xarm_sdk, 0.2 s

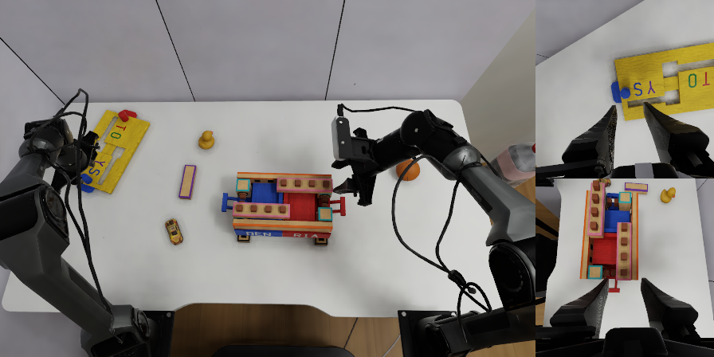R 311 -122 166, 2 51 -86, 100 -5 0, 55. L 377 505 78, 9 23 -97, 93 -38 0, 44. Camera 12 8 854, 40 3 -92, 0 -100 -4
right.set_servo_cartesian([311.3, -121.6, 166.4, -179.8, -30.6, 87.0])
right.set_gripper_position(467)
left.set_servo_cartesian([376.8, 504.9, 78.5, -179.9, -14.1, 67.7])
left.set_gripper_position(377)

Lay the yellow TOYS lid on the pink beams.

right.set_servo_cartesian([311.2, -121.5, 166.5, -179.8, -30.6, 87.0])
right.set_gripper_position(473)
left.set_servo_cartesian([377.3, 515.8, 74.3, -180.2, -14.8, 70.2])
left.set_gripper_position(365)
